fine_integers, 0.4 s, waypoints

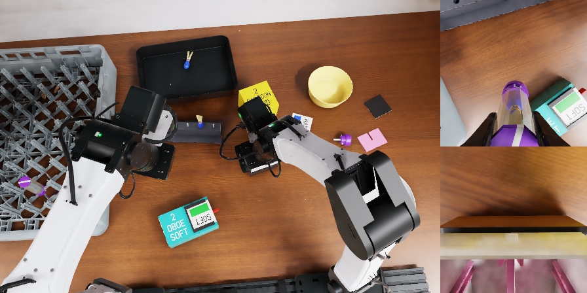R 332 -103 24, 20 4 -98, 27 -96 1, 78. L 277 131 207, 25 -8 -97, -34 -94 -1, 26. Camera 21 11 915, 36 -2 -93, -8 -100 -1
33154,-10312,2416,-30802,-4203,-3170,7823,27682,13126,20743,30282,-5397,4047,2592

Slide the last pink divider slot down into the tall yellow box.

32976,-9898,3508,-28736,-10227,-3223,7307,27684,13093,20765,30284,-5429,4099,0
